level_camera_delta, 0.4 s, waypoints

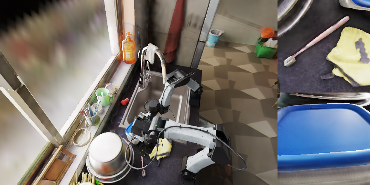R -2 930 524, -62 12 -78, -78 0 62, 90. L 44 825 369, -13 99 11, 51 -3 86, 97. Camera 982, 0 74 68, 100 0 0

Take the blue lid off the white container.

R500503500502501498459 L461482613501518508501
